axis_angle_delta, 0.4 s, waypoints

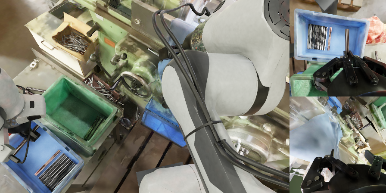R 350 -360 401, 48 2 -88, -1 100 2, 88. L 260 147 158, -11 15 -98, 67 74 4, 11. Camera 45 -143 848, 39 -18 -90, -21 -97 11

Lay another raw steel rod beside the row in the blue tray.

left position: -3.7 -1.4 -1.0; rotation: -0.06 0.32 -0.95 5.3; gripper: 0.0
